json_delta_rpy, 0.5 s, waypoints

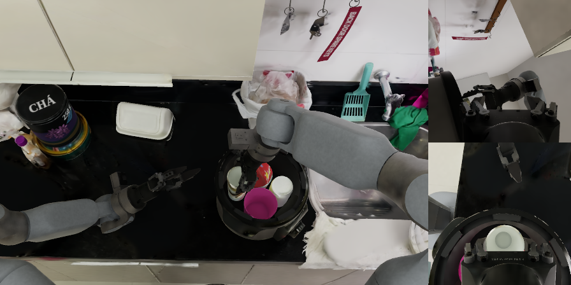R 417 -44 407, -4 24 -97, 99 13 -1, 65. L 415 76 477, 29 -82 50, -36 39 85, 80. Camera 29 10 1308, 49 1 -87, 5 -100 2

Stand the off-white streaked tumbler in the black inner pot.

{"right": {"position": {"x": 0.1, "y": 0.9, "z": -24.8}, "rotation": {"roll": -0.2, "pitch": -0.1, "yaw": 0.1}, "grip": 0.43}, "left": {"position": {"x": 0.0, "y": -0.1, "z": 0.2}}}
